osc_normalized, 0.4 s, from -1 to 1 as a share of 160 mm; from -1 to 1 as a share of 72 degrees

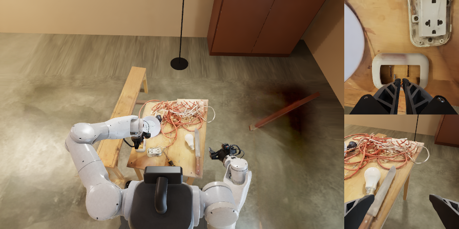R 351 -296 166, 77 22 -60, 29 -96 1, 82. L 424 184 43, 0 0 -100, -100 0 0, 4. Camera -114 -18 1222, 55 -1 -84, 1 -100 2

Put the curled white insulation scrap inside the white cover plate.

[0.000, 0.000, 0.000, 0.000, 0.000, 0.000, -1.00, 0.000, -0.005, -0.109, 0.000, 0.000, 0.000, 1.00]
